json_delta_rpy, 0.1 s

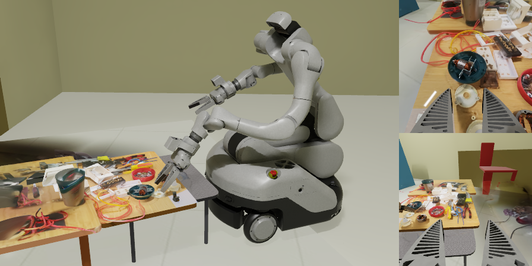R 336 -270 239, 91 0 -42, 0 -100 -1, 98. L 628 130 44, 64 4 -77, 6 -100 0, 69. Camera 1018 1690 864, -32 -88 -34, -94 34 0

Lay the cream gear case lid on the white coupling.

{"right": {"grip": 0.83}, "left": {"position": {"x": 0.1, "y": -2.3, "z": -5.6}, "rotation": {"roll": -0.2, "pitch": 0.1, "yaw": 0.0}}}
